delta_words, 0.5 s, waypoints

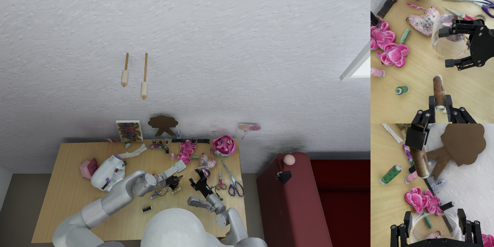R 39 1195 338, -55 19 81, 41 -78 47, 66. L -55 1143 307, 46 83 32, 56 1 -83, 15. Camera 1314, -1 88 48, 100 1 0

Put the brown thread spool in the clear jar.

R right 0 tipaway 0 close 22 L right 28 down 2 away 1 tipnear 1 cw 3 tipleft 2 close 15
